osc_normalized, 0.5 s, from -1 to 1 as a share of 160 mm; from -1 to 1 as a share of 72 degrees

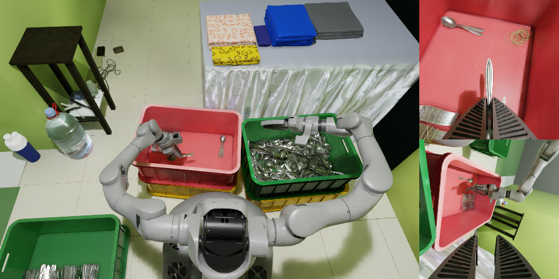R 533 -207 484, 27 88 -38, -22 44 87, 32. L 543 232 133, 6 -37 -93, -98 -18 1, 8. Camera -197 41 1481, 54 1 -84, 3 -100 1

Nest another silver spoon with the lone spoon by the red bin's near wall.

[-0.009, -0.004, -0.019, 0.001, 0.006, 0.000, 0.44, -0.030, 0.343, -0.304, 0.184, -0.029, -0.142, 0.95]
